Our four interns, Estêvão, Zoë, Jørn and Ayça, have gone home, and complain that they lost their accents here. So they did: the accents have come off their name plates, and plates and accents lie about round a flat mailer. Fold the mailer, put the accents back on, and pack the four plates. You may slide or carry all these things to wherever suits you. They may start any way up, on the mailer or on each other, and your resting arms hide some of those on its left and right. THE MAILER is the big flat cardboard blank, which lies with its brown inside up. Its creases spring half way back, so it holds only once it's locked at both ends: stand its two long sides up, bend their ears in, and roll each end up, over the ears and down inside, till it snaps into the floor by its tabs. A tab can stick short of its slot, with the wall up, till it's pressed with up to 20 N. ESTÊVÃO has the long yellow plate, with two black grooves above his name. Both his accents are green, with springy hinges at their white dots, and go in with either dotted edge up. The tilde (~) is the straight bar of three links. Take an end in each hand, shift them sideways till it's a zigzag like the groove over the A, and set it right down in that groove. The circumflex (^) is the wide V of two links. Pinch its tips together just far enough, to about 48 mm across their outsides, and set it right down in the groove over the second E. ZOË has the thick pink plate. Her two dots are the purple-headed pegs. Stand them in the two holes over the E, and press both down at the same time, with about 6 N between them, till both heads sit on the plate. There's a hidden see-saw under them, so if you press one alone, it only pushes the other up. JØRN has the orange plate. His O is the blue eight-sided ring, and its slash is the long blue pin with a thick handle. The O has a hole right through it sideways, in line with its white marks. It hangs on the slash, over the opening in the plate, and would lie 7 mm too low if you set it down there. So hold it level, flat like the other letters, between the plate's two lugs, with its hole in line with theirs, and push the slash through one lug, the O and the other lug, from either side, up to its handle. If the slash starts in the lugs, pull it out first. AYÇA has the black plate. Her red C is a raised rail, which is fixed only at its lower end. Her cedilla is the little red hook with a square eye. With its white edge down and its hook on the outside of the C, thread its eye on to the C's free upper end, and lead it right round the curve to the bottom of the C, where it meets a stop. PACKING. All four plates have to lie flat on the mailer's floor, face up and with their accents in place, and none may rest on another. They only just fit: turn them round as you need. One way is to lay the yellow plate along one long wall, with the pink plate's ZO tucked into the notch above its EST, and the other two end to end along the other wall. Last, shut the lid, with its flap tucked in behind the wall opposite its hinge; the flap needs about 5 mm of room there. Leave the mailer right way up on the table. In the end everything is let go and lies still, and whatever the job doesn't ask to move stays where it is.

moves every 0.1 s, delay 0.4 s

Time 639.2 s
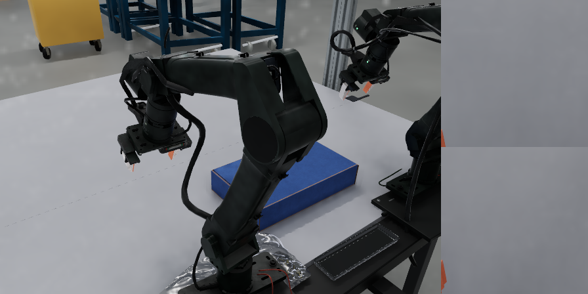C531 R592615519480591536587499550089 L460614429476591534584502555088

R499494500 L502497504
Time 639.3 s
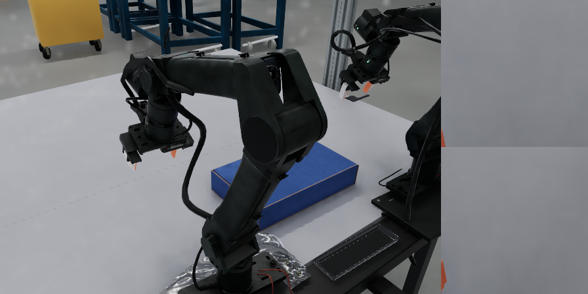C531 R592615519480591536586499550089 L460614429477591534584501554088

done
